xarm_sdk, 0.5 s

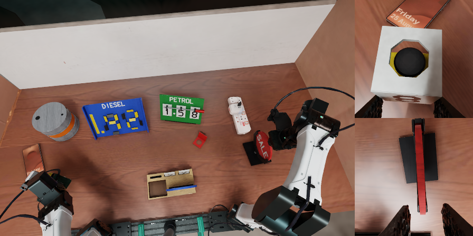R 245 -422 194, 16 1 -99, 5 -100 0, 30. L 201 456 92, 40 62 -68, 86 -51 4, 43. Camera 49 -50 878, 45 -3 -89, -10 -99 -2
right.set_servo_cartesian([245.3, -421.9, 193.9, 179.9, -9.2, 2.8])
right.set_gripper_position(264)
left.set_servo_cartesian([200.7, 456.1, 92.1, 176.7, -47.1, 61.5])
left.set_gripper_position(381)

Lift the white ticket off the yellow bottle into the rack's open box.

right.set_servo_cartesian([245.3, -421.8, 194.0, 179.9, -9.3, 2.8])
right.set_gripper_position(267)
left.set_servo_cartesian([193.7, 417.3, 126.9, 179.8, -45.9, 50.1])
left.set_gripper_position(286)
